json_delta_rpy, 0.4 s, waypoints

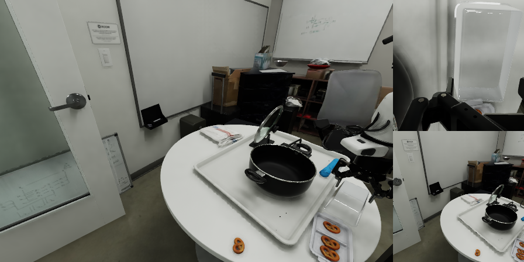R 377 -115 86, 1 0 -100, -100 8 -1, 83. Camera 476 533 532, 62 -63 -47, -71 -70 -1

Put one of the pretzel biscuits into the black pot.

{"arm": {"position": {"x": 13.2, "y": 92.5, "z": -14.3}, "rotation": {"roll": -0.1, "pitch": 0.6, "yaw": 3.2}, "grip": 0.71}}
